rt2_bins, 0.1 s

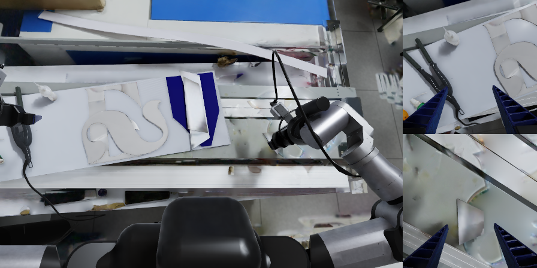R 358 -315 35, 18 12 -98, 54 -84 0, 77. L 385 473 176, 37 -7 -93, -18 -98 0, 79. Camera 147 5 860, 26 -5 -96, -1 -100 5

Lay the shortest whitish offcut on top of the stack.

0 128 127 127 128 128 128 68 128 128 128 128 128 128 60
